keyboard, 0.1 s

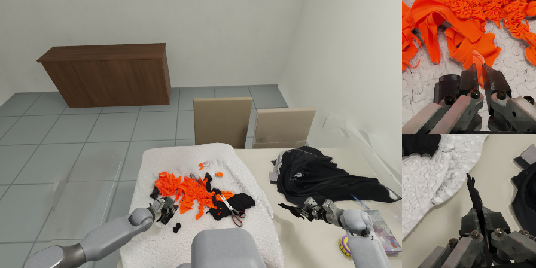R 485 1057 449, -43 75 50, 66 -11 74, 9. L -157 1113 491, 43 73 53, 77 1 -64, 8. Camera 1202, -1 72 69, 100 2 0

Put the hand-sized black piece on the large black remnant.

R> d13 r1 w7 e3 j1 x9 L> d6 f4 w8 k1 e2 j1 x8
